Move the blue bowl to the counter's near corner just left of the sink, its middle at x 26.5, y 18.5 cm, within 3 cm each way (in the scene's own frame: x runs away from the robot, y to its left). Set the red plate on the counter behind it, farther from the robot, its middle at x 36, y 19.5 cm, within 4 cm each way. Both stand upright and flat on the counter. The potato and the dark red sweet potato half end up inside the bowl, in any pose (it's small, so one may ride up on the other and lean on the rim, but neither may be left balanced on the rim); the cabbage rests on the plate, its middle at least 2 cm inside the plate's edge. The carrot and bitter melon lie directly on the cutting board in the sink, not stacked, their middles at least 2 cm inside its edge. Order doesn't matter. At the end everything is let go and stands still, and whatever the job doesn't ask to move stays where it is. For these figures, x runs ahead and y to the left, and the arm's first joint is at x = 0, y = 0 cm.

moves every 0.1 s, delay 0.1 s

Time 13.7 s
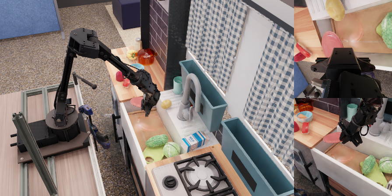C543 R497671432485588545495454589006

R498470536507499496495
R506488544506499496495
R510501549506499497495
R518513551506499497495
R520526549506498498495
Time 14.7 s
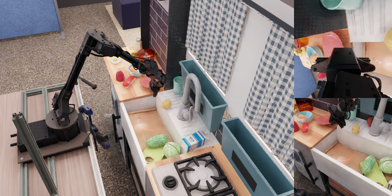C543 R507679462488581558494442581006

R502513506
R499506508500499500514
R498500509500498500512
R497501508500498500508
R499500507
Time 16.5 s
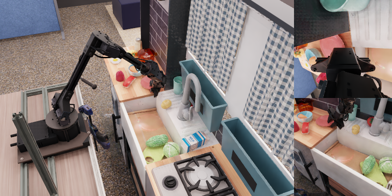C543 R507680464488581557492442581016

R490475511487517511521
R483476525485521512511
R473479539483522513500
R468485545481522512500
R466492546480523511500
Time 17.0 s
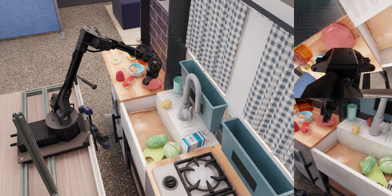C543 R499671474486593534545476586036

R468499544481523509500
R470504541482522508500
R475508532483519506500
R481509525485517504500
R489506513492509502500
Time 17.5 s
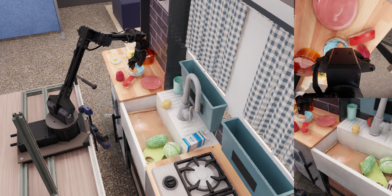C543 R488671492483598509580508560036

R496503504
hold
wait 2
R506506501
R511513503501501499500
R510516503
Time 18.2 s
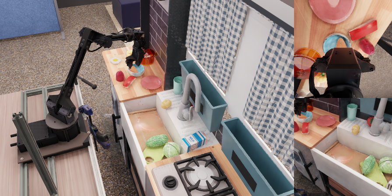C543 R487674495483598508580509560036

R507515502
R506511503
R505510503
R505507502500500500493
R504505501500500500493
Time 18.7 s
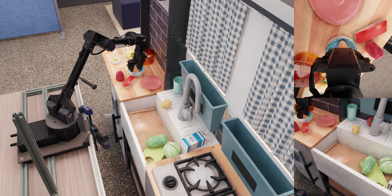C543 R489679496483598508580509559034

R502504499500500500487
R502502499500500500489
R502501499500500500491
R502501498500501500492
R502501499500501500492
R501494498
R500487498
R500483498
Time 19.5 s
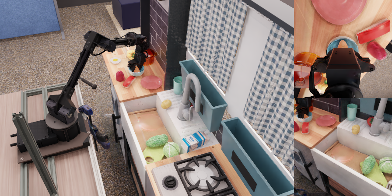C543 R489679496483598507580510560029

R500482498
R501482499
R501484499
R501489500
R502493500
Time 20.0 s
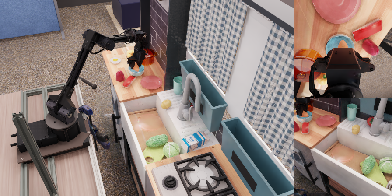C543 R488674496483598506579510560029

R502494500
R501495500
R501496500
R501495500
R501496500
R501498500
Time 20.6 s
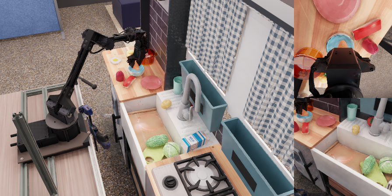C543 R488673496483598507580510560029

hold
hold
R503495490
R506489480
R510487460500508500490
R513492444499516500490
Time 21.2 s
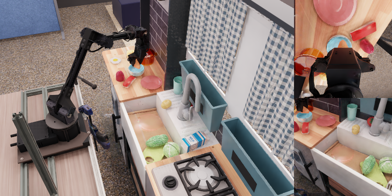C543 R490669489483598508582509556029

R514497436499526500490
R514502435499532499490
R512507433499534500490
R512509432499535501490
R513511431499535501490
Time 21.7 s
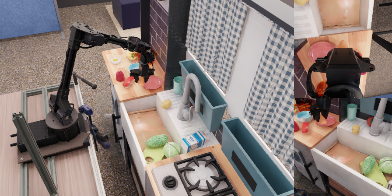C543 R497670457489599511599510508028

R512512432500536501490
R511514431500538501490
R512513432500538502490
R511516432501537503490
R510519431501537503490
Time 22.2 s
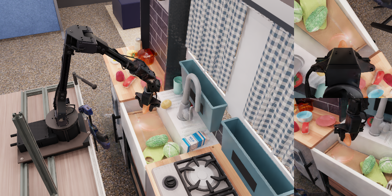C543 R503676424496599515585511449028

R512521433501534503490
R514522435501531502490
R511528446501520502490
R507533457501509501490
R504534476501503501490
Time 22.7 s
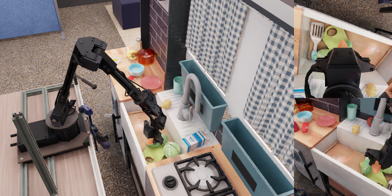C543 R508687396499599517559514420028

R501533489
R500525498
R499518500
R500509500500500499514
R501505500500500499512
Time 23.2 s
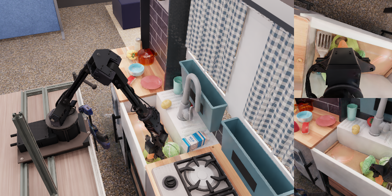C543 R508697393498598517557515419031

R501503500500500499507
R501502501
R501502501
R500503500
R500502500
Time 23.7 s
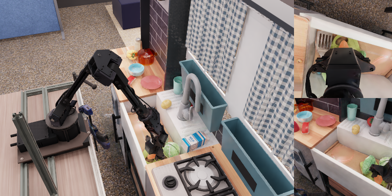C543 R508698393499599517557515419039

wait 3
R498491499
R495481498501498501500
R504474499501493490515
R517468501501490476515
R520478503500489473508
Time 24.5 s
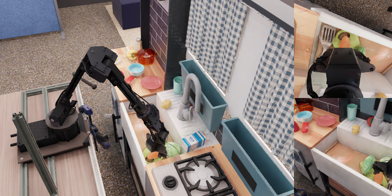C543 R512689393514597520566506425052

R521488502498488474500
R519502504498491481500
R516511506499494487500
R507510505499496495500
R499506504
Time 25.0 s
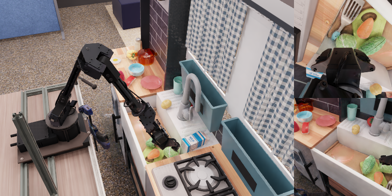C543 R522689394543588522574480436052

R498502503
R499500502
R498501503
R498501503
R499500502
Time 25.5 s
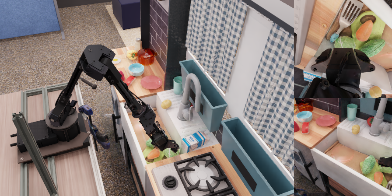C543 R521689394542588522574481436052

hold
hold
hold
hold
hold
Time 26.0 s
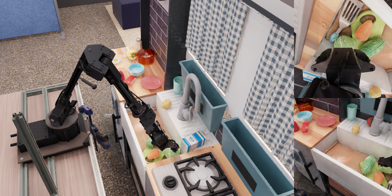C543 R521689394542588522575481436052

hold
R502506501
R504511503
R503513504
R505511503
R506510503
R505510503
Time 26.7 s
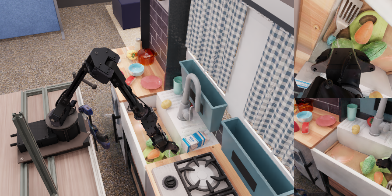C543 R522694396541589522575482436052

R505509502
R504509501
R503507501
R503506501
R502506500500501500486
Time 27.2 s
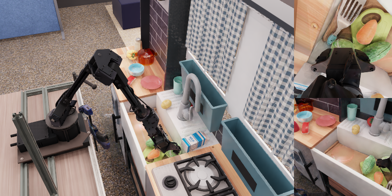C543 R523695396542588522575481436054

R502506500500501500486
R502506500500501500487
R502505501500500500487
R502506501500500500487
R501498498501501501490
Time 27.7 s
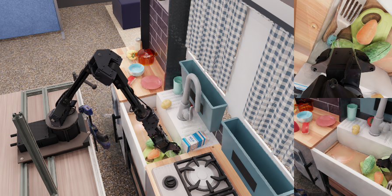C543 R523695396542588522575480436053

R498490495
R498484494
R499478492
R501477493
R501480492
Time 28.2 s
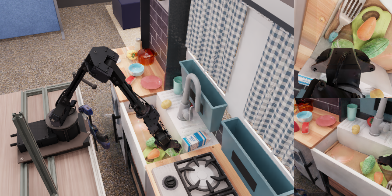C543 R523689396540589522576481438053

R500488494
R500495496
R499497497
R499498497
R499498497
R499497497
